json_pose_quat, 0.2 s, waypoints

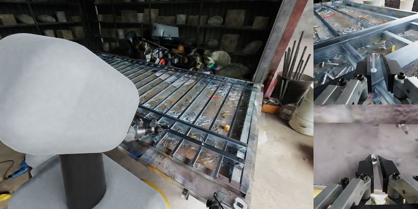R 428 -243 12, 77 7 -63, 9 -100 0, 11. L 653 183 105, 83 -49 -24, -51 -86 1, 14. Camera -50 -197 807, 70 47 -54, 56 -83 0
{"right": {"position": [0.428, -0.243, 0.012], "rotation": [0.021, -0.903, -0.039, -0.428], "gripper": 0.011}, "left": {"position": [0.653, 0.183, 0.105], "rotation": [0.164, 0.761, -0.206, 0.592], "gripper": 0.014}}

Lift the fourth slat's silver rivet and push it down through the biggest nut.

{"right": {"gripper": 0.003}, "left": {"position": [0.654, 0.184, 0.105], "rotation": [0.161, 0.762, -0.202, 0.593], "gripper": 0.000}}
